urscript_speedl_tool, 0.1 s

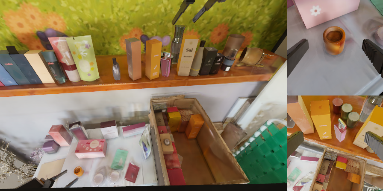R 137 84 467, -26 74 62, 92 0 38, 75. L -342 661 178, 37 59 72, 89 -1 -45, 66. Base. Head 0 41. Camera 724, 0 67 75, 100 0 0

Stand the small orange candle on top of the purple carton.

speedl(in_tool([0.000, 0.000, 0.000, 0.00, 0.00, 0.00]), a=5) # right
rq_move(49) # right
speedl(in_tool([-0.011, 0.000, 0.055, 0.00, 0.00, 0.00]), a=5) # left
rq_move(70) # left
set_base([0.000, 0.000, 0.00])
set_head([0.00, 0.00])
